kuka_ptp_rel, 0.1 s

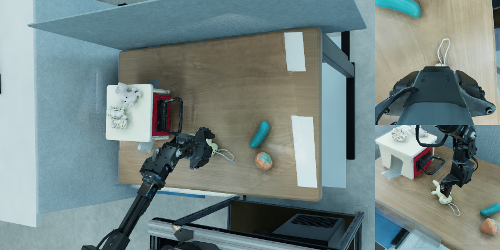R joints -9 13 23 0 53 94, 297 -46 62, -1 1 -100, -98 21 1, 51. Camera 380 -479 913, -3 50 -87, 5 -86 -50

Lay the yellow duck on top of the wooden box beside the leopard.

PTP_REL {A1 0.22, A2 -0.31, A3 0.39, A4 -0.06, A5 0.05, A6 4.62}
GRIP(51.6)
